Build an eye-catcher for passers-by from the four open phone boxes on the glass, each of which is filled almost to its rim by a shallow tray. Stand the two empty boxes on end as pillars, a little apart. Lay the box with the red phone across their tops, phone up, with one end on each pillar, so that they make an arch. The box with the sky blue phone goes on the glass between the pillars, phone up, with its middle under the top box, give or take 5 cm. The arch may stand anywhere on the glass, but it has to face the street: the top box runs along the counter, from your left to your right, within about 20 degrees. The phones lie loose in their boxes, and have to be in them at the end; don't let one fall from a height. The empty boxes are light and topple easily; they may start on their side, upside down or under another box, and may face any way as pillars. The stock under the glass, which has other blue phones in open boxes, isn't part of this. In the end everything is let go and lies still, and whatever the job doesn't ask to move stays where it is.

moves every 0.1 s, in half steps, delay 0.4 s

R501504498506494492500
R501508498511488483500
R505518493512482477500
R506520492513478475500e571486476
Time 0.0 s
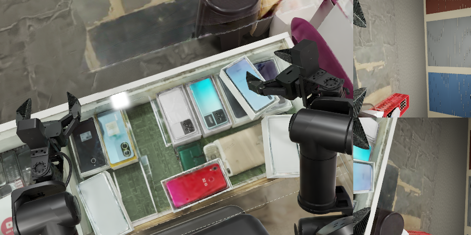C574 R554723355452559564581501559095e585714242 L417724336483529594598500518095e453716196

R508524490512476472500e584480481
R511524489511474468500
R507524490511472470500
R508524492510472472500
R508522490507472473500
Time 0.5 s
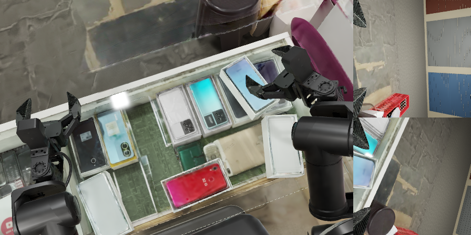C574 R554725355452560564568479570095e594712238 L417724336483529594598500518095e453716196

R507522490507472473500
R508520492507472473500
R509520493505470474500
R509518495505470474500
R509518495506470474500
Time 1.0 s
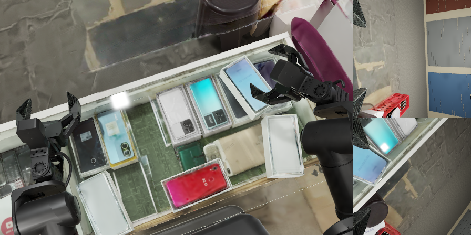C574 R555729353452566558541458581095e608707238 L417724336483529594598500518095e453716196

R507518494506468474500
R509518495505468474500
R509516495504468476500
R508514497506468476500
R507512499506468476500
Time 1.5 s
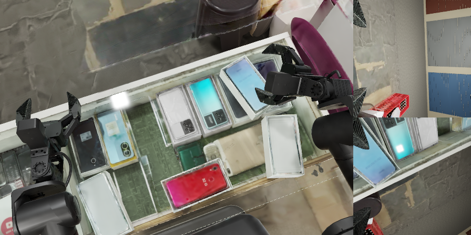C574 R555733352453573550507447584095e619699242 L417724336483529594598500518095e453716196

R507512499506468476500
R508510501507468479500
R509510499507468479500
R506510500505468478500
R506510500505468478500
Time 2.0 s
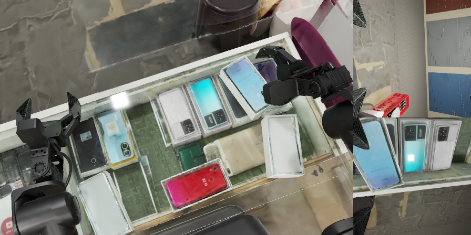C574 R556737350455580539471445579095e626690249 L417724336483529594598500518095e453716196

R507508503507466479500
R507508503507466479500
R507506503509466480500
R506504502508466482500
R507504505506468481500
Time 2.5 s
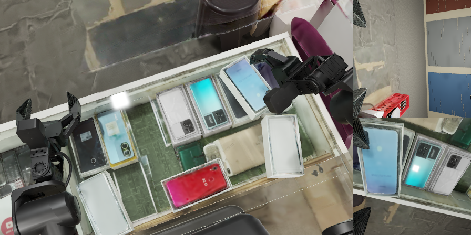C574 R557740349460586530440450562095e630682257 L417724336483529594598500518095e453716196

R506504507508468482500
R504502506508466482500
R505504504508466482500
R504502506507466483500
R502504505509466484500
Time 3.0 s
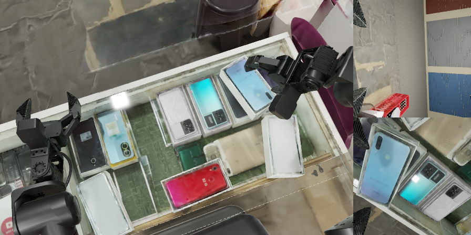C574 R558743348467591524416460537095e629677266 L417724336483529594598500518095e453716196

R500502506509466484500
R497504501506466485500
R496502505508466486500
R496502505508464486500
R497502503508464486500
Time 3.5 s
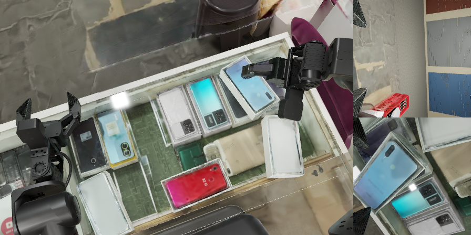C574 R559745347475595520404473505095e625675273 L417724336483529594598500518095e453716196

R497502503510466487500
R497504501509466489500
R496504500507464488500
R496502500508464486500
R493502501509464489500
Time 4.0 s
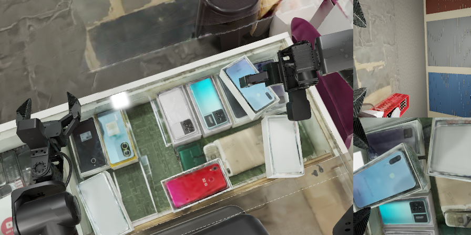C574 R560747347482596520404488473095e621674279 L417724336483529594598500518095e453716196

R493500501507478494500e502480510
R494498500503494499500e507480505
R506496502
R501496503
hold
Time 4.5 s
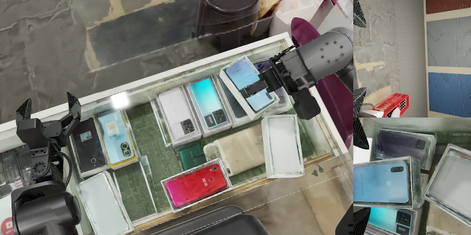C574 R559749346486597522416499446095e618673282 L417724336483529594598500518095e453716196

hold
hold
hold
R495512502
R485526505
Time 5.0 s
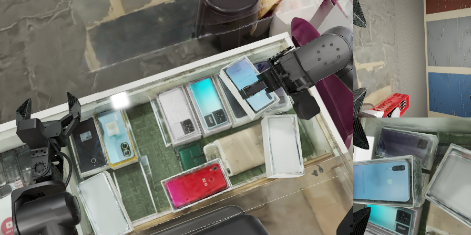C574 R560749347486597522416500446095e618672283 L417724336483529594598500518095e453716196

R480528500
R483524499e494496508
R489520500e499488508
R498516504
R500516506
R496518505
R493518501
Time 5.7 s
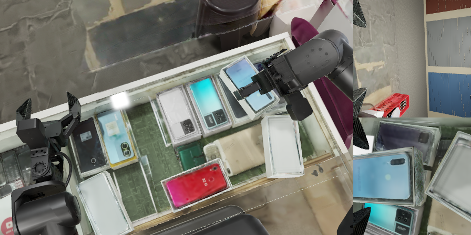C574 R557754347486597522416500446095e617673284 L417724336483529594598500518095e453716196

R493518501
R493522501e495496507
R493526501e495496507
R498524506
R497526507
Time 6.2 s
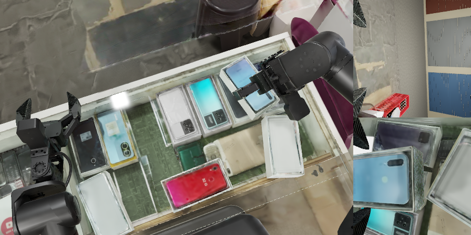C574 R557758349486596522415500447095e616673285 L417724336483529594598500518095e453716196

R493518501499498502483
R494506498498498499483
R496500498500500500486
R497500501500500500491
R498492499500500500491
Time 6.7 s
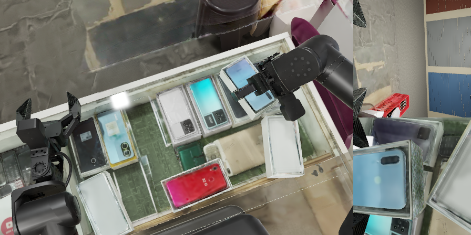C574 R556764350486597522416500446093e614673286 L417724336483529594598500518095e453716196

R498482499500500500491
R497464501
R498448506
R498462510
R498484510
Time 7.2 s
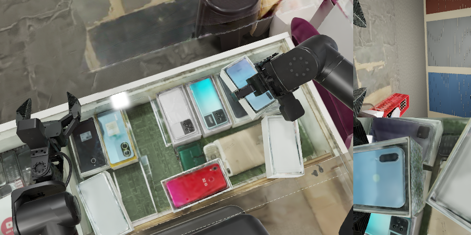C574 R556763349487597521416500446088e614673286 L417724336483529594598500518095e453716196

R498496504
R497496501
R497496501
R497496501
hold
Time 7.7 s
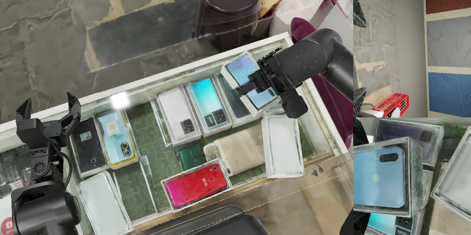C574 R556757350486597522416500446088e615671286 L417724336483529594598500518095e453716195

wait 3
R485496494500502500490 L503500499498508506500
R469494485500504500490 L503500497495516511500
R445496475499506502490 L502500494494524519500e423480476
R434502466499508502490 L505500493493528521500e411472473
R429506462499508502490 L505502489493530523500
R428508459497506501490 L507500488493530523500
R430508460497506501490 L508502486492530525500
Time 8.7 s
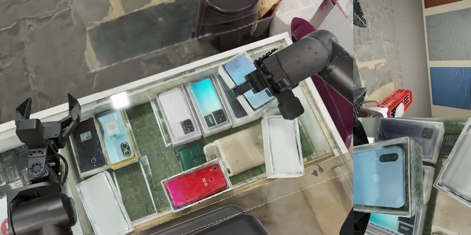C574 R551755348488597523414501449088e613673287 L418724336491531595599507508095e446714193

R428506461499506502490 L508500486492532525500
R428506459497506501490 L509500484493532523500
R429506457497506501490 L505500483493530523500
R428506459499508502490 L509502480493530523500
R427506456497508501490 L509502478493530523500
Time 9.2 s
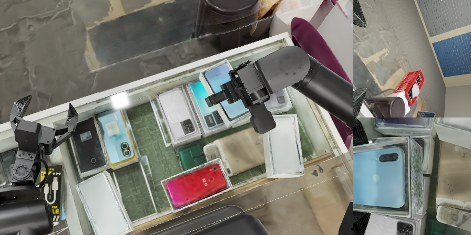C574 R535755340489596524410501456088e607679287 L421725332511537592594526479095e428706189

R427510456497506501490 L510502476493530523500
R428514459499506502490 L510500476493530523500
R439524464497506501490 L511500474493530523500
R447532467 L510500472493530523500
R472538479 L511502470493532523500
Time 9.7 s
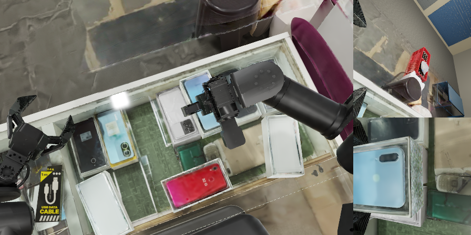C574 R517755331491596525407501464088e597687286 L425725326529548583575542450095e414696187

R488542486 L511502468494530524500
R499528493 L512502466494530524500
R499512493 L517500464493532523500
R495504496 L515498465493530523500
R497504497 L514500462493530523500
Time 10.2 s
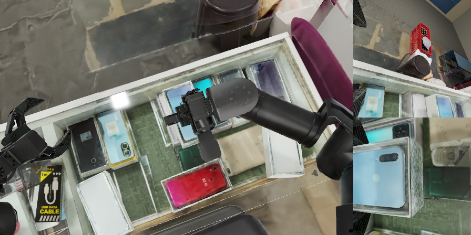C574 R509762327491597525406500466088e590691285 L428725319538558572552551431095e407688187

R497504497 L517500459493532523500
R499502497 L518498458493532523500
R499502497 L519498456493530521500
L519500456495530522500
L519504454494532524500
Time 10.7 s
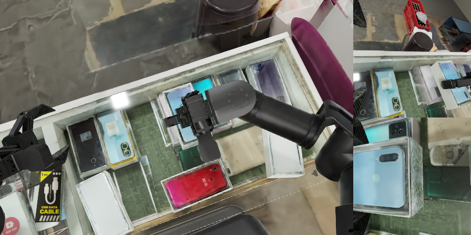C574 R509763327491597524406500466088e590692284 L432725309544571555519552417095e401680187

L523506451493532523500
L524510449493530523500
L523514447493532521500
L523516445493532521500
L521520444493530523500
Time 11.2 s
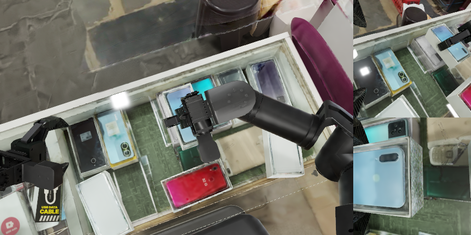C574 R508763326491597524406500466088e590692284 L438726297541583538485547413095e398674187

L527522442493532523500
L527524440493532521500
L525526441494530519500
L525528441492530518500
L526532439492528518500
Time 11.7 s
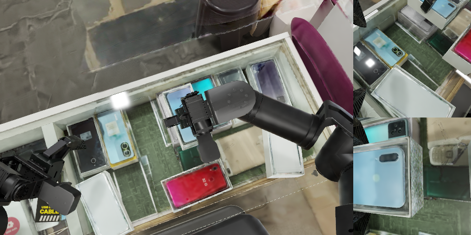C574 R508763326491597524406500466088e590692284 L443731283531592522452535419095e397671187

L529530443494528519500
L530532439492528518500
L531532442494526515500
L527532446495522513500
L523528451495520511500
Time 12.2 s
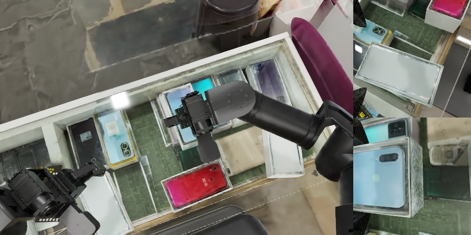C574 R508763326491597524406500466088e590692284 L448738268517598510428519433095e397672187

L523522462494516508500
L514512478496508505500
L513510484498508504500e498498504
L508512482498508504500e497494503
L508512482498508504500
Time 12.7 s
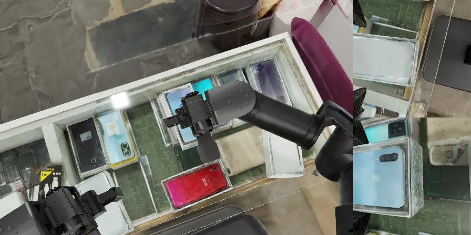C574 R508763326491597524406500466088e590692284 L453746256506600503415506447095e399675187

L504510486498506504500
L506508485498506504500
L507506488
L509506489499504502500
L507508490498504504500
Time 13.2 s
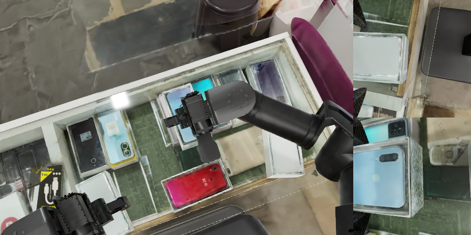C574 R508763326491597524406500466088e590692284 L455748252503600501412503452095e399676187

L507506490e496494509
L507504494e494488508
hold
hold
hold
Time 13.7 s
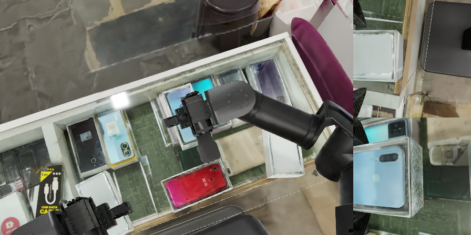C574 R508763326491597524406500466088e590692284 L457750250500600500411500455095e400677188

hold
R500500500502502501514 L499506502500502500500
R500500500500502500508 L501514503
R501498498500500500507 L502518501
L504518500
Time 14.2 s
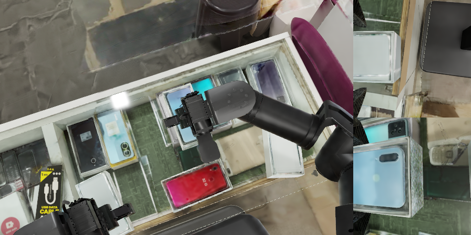C574 R508763326491597524406500466088e590692284 L456750250500600500411500455095e399676188

R503490499 L503518499
R503482497 L505518498
R504466491 L503518497
R507456490 L503518497e500498506
R514446493 L503520499e499500508
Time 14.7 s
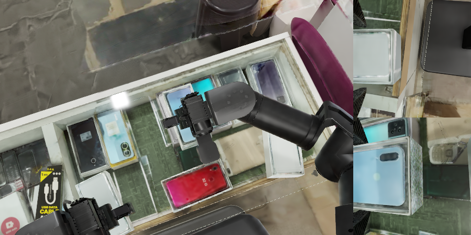C574 R508762326491597524406500466095e591692284 L456754250499600501410500456095e400677189

R521442496 L498522499
R541454511 L500526500
R558468522e554460510 L503528499
R569474527e562454509 L503518497498502499483
R571472528 L503506497498502499483
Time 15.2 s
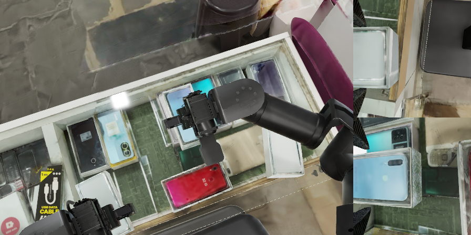C574 R511751323491597524406500466095e595689285 L456758250500600501410500456095e400677189

R542484518 L503500499500500500485
R539486516 L503500499500500500491
R538486512 L503500499500500500491
R544484519 L503500499500500500490
R527490509
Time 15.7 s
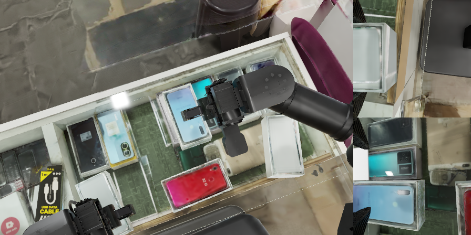C574 R524745328491597525406500467095e605682286 L456762250500600500410500456088e401679189

R511496505 L503490499
L500482500
Re505488504 L498478504
Re505488504 L496480505
L497482503
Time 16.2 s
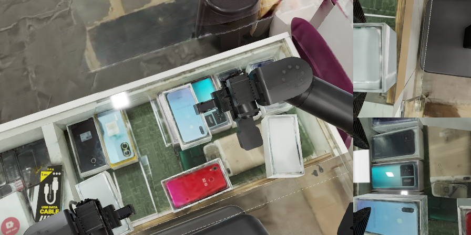C574 R531742331491597525406500467095e610678285 L457761250500600500410500456088e400679189

L495484502
L497486503
L497486503
L497484503e491484505
L494490504e491484507
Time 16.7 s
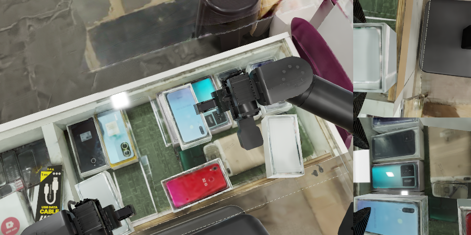C574 R531742331491597525406500467095e611677286 L457757249500600500410500456088e400677190

L494496504
hold
hold
hold
hold
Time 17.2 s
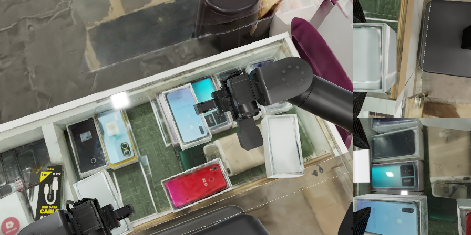C574 R531742331491597524406500467095e611676286 L457755250500600500410500456088e399675190

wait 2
R512502497494492500500 L506488511497496492490
R523504492488486497500 L514478523494490484490
R546506493483482493500 L516466544492482477490
R555506488477476493500 L522460551490480472490
R566508493474482489500 L519458558492478473490
R568506494476486485500 L520460556492478473490
R567508491476494485500 L521462554490478472490
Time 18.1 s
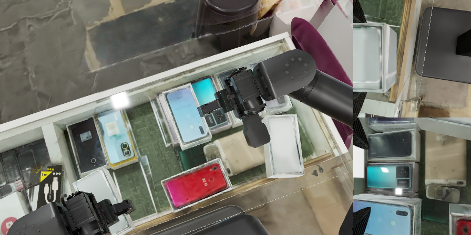C574 R535743328491598515410498457095e611674287 L460751252511599495414507450088e398675192

R561510489476500485500 L522464555488478471490
R564510488475508483500 L522464555489478469490
R565510486475512483500 L523466553491478470490
R562510487476518485500e496468516 L522468551490478472490
R559510488478524486500e499468513 L524468551488478471490
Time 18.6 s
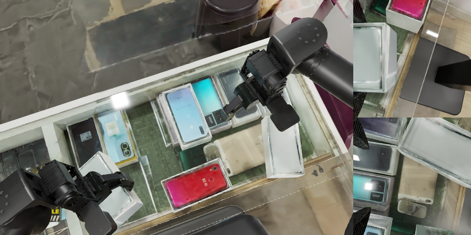C574 R552746324501600490414496449095e609668292 L466741265538592489429521433088e399677198

R561504495482528486500 L523470553488476471490
R555506493481530488500 L524472551488478471490
R550508491481532490500 L525472549489478469490
R547508492482532490500 L524474551489478469490
R543508490483532493500e506488500 L523478549488478471490
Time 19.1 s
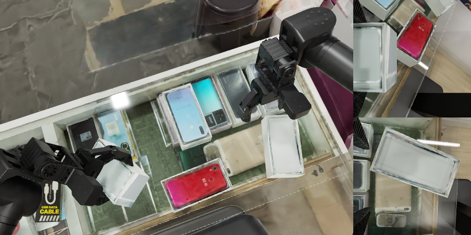C574 R566748319508594468406497466095e608664294 L472732277563577491452529418088e402680204

R541508491485534494500e506488500 L527480548487478469490
R530502500492520494500 L525484548487478469490
R514500502497506497500 L525486548487478469490
L525488548486478470490
L525490548486478470490
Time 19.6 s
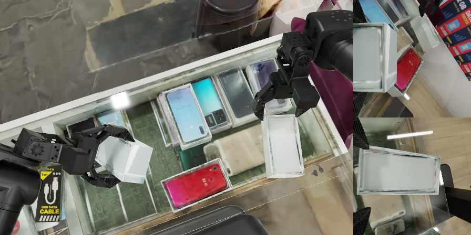C574 R576749316501587451400499495095e609663294 L478725290583556498477530407088e406686208

L526492546489478469490
Re495488507 L526496546489478469490
Re495486507 L524502545487480469490
R503498503 L526506546487480469490
L525514548487478469490
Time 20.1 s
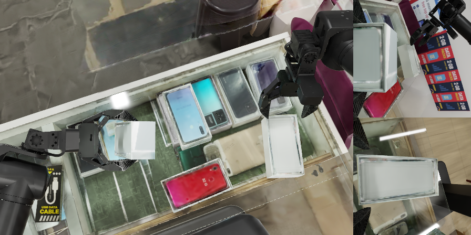C574 R578749316501586450400500498095e609662295 L484722302594532511504522402088e413692211

L523518542488480471490
L515514526493488482490
L514514519495492487490
L513514521497492488490
L515518515496492490490
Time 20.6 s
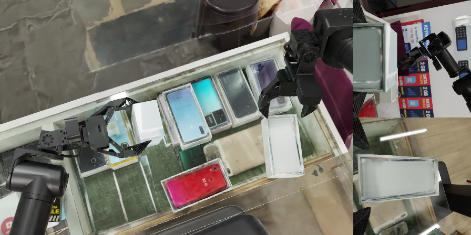C574 R578749316502586450400500498095e609660295 L490724314596509527526507404088e422700213

L512514514498494490490
L506506507498496495490
L507506503
L506506500
Re498490504 L508510501
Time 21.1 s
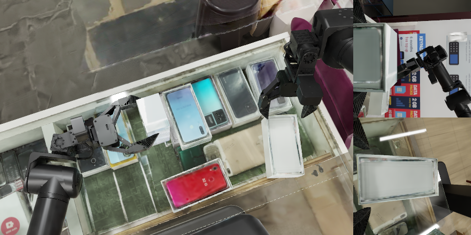C574 R578749316501586450400500498095e608660295 L493728318594501533533501406088e428704215

Re498490506 L510510502
L510510502
L508508501
L506504500
L504502500
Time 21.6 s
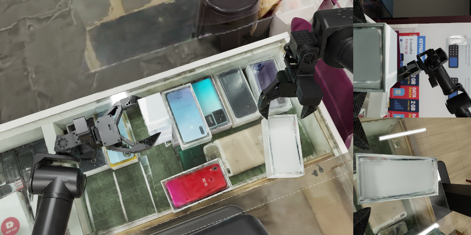C574 R578749316502586450400500497095e608660296 L494730319594501534534499406088e430705215

L504502500
L504502500
L505502498
L503502497
L503502499
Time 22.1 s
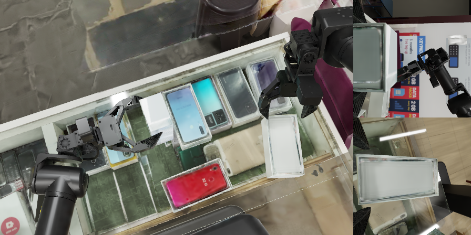C574 R578749316501586450400500498095e608659296 L494731319594500534534500406088e431705216

hold
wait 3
R498506495 L501502498500502500514
R498514490 L499502497500502500507
R498516488 L497500501500500500506
R501516487 L497494501
